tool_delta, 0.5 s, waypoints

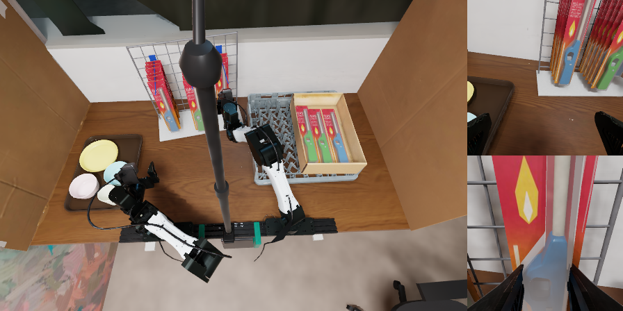R -58 805 801, -20 -2 98, 98 0 20, 36. L -372 776 393, -10 13 99, 99 -12 11, 91. Camera 976, -1 87 49, 100 1 0

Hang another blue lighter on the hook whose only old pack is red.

R505501501499500500464 L500500500500500500500
